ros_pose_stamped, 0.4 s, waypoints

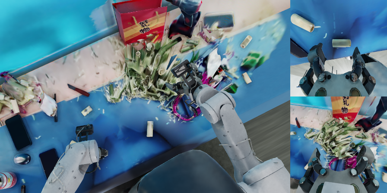R 454 -245 191, 80 12 -59, 16 -99 1, 121. L 332 201 47, 0 -1 -100, -29 -96 1, 87. Camera 210 28 1276, 20 -10 -97, -46 -89 0
right_pose: {position: {x: 0.4539, y: -0.2449, z: 0.1906}, orientation: {x: -0.888, y: -0.075, z: -0.452, w: 0.031}}
right_gripper: {position: 0.1206}
left_pose: {position: {x: 0.3320, y: 0.2010, z: 0.0471}, orientation: {x: 0.989, y: -0.146, z: 0.000, w: 0.004}}
left_gripper: {position: 0.0872}

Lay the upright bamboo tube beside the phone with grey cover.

left_pose: {position: {x: 0.3328, y: 0.1934, z: 0.0475}, orientation: {x: 0.989, y: -0.150, z: 0.000, w: 0.003}}
left_gripper: {position: 0.0884}
